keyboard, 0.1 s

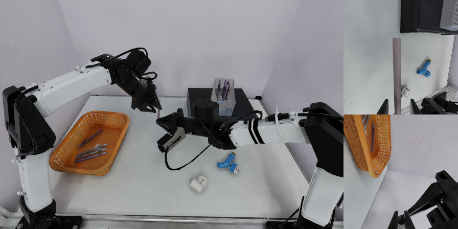R -40 441 463, -90 20 38, -22 -98 -1, 7. L -52 427 520, 52 83 20, 84 -54 0, 26. Camera 668, 1 66 75, 100 -1 0

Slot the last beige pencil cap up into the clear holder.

R> x7 L> a11 r6 w3 i1 e1 j1 x5
